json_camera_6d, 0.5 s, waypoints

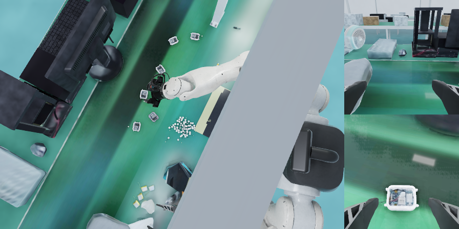R -118 -102 1331, -64 2 77, 15 -98 15, 66. L -63 392 1033, -88 -35 32, 41 -90 14, 82. Camera 1336, 0 -15 -99
{"right": {"position": [-0.118, -0.102, 1.331], "rotation": [-0.758, -0.210, -0.618, 0.149, -0.978, 0.149], "gripper": 0.066}, "left": {"position": [-0.063, 0.392, 1.033], "rotation": [-0.239, -0.250, -0.938, 0.410, -0.902, 0.136], "gripper": 0.082}}

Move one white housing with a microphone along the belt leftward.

{"right": {"position": [-0.137, -0.100, 1.352], "rotation": [-0.756, -0.223, -0.615, 0.168, -0.975, 0.146], "gripper": 0.066}, "left": {"position": [-0.063, 0.392, 1.033], "rotation": [-0.239, -0.250, -0.938, 0.410, -0.902, 0.136], "gripper": 0.082}}
